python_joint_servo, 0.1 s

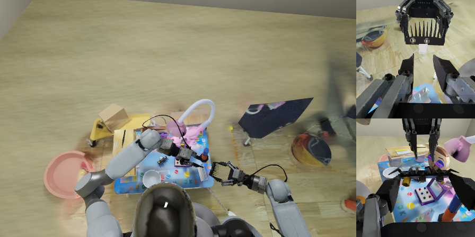R joints -118 41 71 121 45 10 -60, 284 -211 267, 44 87 -23, 90 -43 10, 69. L joints 12 -62 26 -101 -30 21 65, 312 -162 273, -35 -84 -40, -90 42 -9, 27. Camera 42 -32 1288, 47 -2 -88, -7 -100 -1
right.servo_j([-2.056, 0.714, 1.235, 2.115, 0.783, 0.171, -1.043])
right.gripper.move(0.069)
left.servo_j([0.205, -1.080, 0.448, -1.757, -0.518, 0.370, 1.141])
left.gripper.move(0.027)

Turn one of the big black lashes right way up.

right.gripper.move(0.050)
left.servo_j([0.199, -1.070, 0.448, -1.760, -0.524, 0.368, 1.146])
left.gripper.move(0.028)
